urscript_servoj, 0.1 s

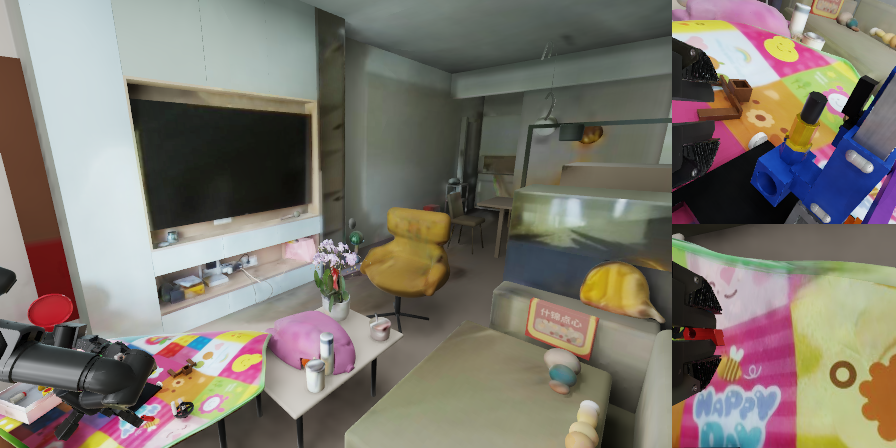R joints -63 -56 118 -134 78 19 85, 293 -202 68, 43 -22 -87, 20 97 -15, 10. L joints -31 42 -57 -87 -25 -15 -22, 485 26 89, 42 -75 -51, -59 20 -78, 17. Camera -243 -1218 1021, 89 39 -24, 41 -91 0
servoj([-1.0959, -0.9779, 2.0517, -2.3348, 1.3664, 0.3343, 1.4794]) # right
rq_move(223) # right
servoj([-0.5480, 0.7371, -0.9907, -1.5264, -0.4327, -0.2535, -0.3783]) # left
rq_move(202) # left

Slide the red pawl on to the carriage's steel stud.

servoj([-1.0880, -0.9073, 2.1056, -2.3320, 1.5247, 0.2902, 1.5875]) # right
rq_move(255) # right
rq_move(200) # left
